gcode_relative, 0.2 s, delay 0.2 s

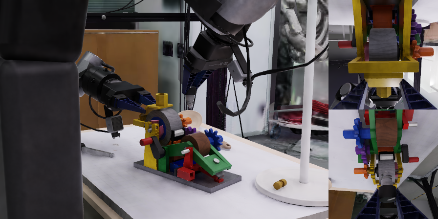R 296 -1 204, -13 47 -87, -96 -28 -1, 26. L 257 120 141, 29 -92 -26, 96 30 0, 50. Camera -261 -909 385, 47 86 -21, 88 -48 0

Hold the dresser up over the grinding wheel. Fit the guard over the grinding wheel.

T1 G91 G1 X0.0 Y0.0 Z0.0 A0.0 B0.0 C0.0 S0.0
T2 G91 G1 X1.1 Y-3.6 Z0.0 A0.0 B0.0 C0.0 S8.5
